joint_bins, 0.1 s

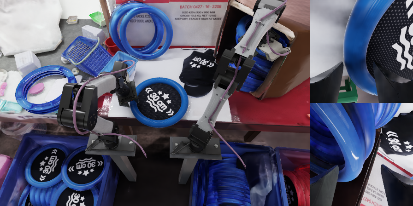R joints -32 115 131 -84 3 114, 394 -413 274, 28 -24 -93, -49 80 -36, 69. L joints -8 72 34 -33 9 -26, 207 117 40, 29 -21 -93, 23 -93 28, 49. Camera -313 -55 872, 53 6 -84, 5 -100 -4

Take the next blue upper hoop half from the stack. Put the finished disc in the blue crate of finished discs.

128 129 125 131 128 127 201 121 121 123 126 122 111 147
